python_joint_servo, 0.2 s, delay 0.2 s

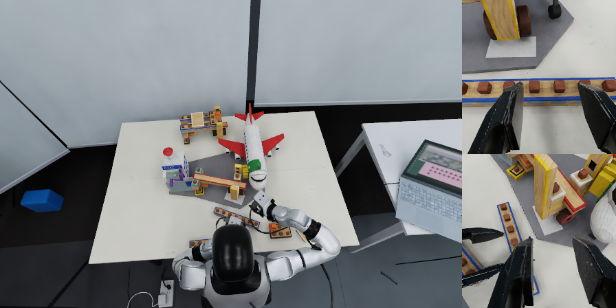R joints -33 -82 2 -40 103 55 -14, 264 -101 178, 58 53 -62, 69 -72 3, 36. L joints -29 26 -56 -42 -64 42 74, 226 -31 77, 78 -38 -50, -44 -90 -1, 51. Camera -83 6 1153, 52 -3 -85, -9 -100 -2
right.servo_j([-0.576, -1.435, 0.040, -0.705, 1.804, 0.954, -0.239])
right.gripper.move(0.036)
left.servo_j([-0.514, 0.457, -0.977, -0.742, -1.116, 0.740, 1.290])
left.gripper.move(0.051)

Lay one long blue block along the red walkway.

left.servo_j([-0.506, 0.436, -1.026, -0.532, -0.951, 0.614, 1.105])
left.gripper.move(0.052)
